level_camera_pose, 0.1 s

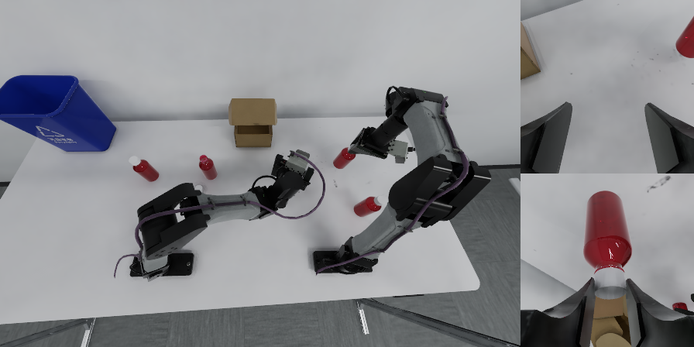R 367 559 385, -4 100 5, -47 2 -88, 31. L 146 598 322, 44 23 87, 90 -1 -44, 77. Camera 728, 3 90 44, 100 -3 0
R592640346496600505453502412031 L537650330544523587590499456077

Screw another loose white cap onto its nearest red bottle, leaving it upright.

R593643345495600498452496413020 L536649330545523586589497455077
